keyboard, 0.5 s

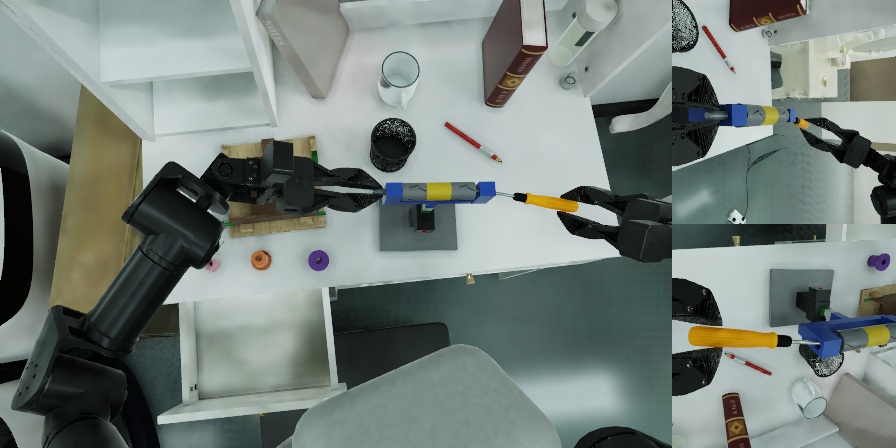R 382 781 192, -45 78 43, 11 -43 90, 21. L 65 773 214, 94 34 2, 2 0 -100, 9. Camera 1003, 0 98 20, 100 0 0

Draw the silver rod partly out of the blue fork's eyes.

R> a22 f10 s16 k5 e2 j2 x21 L> x9
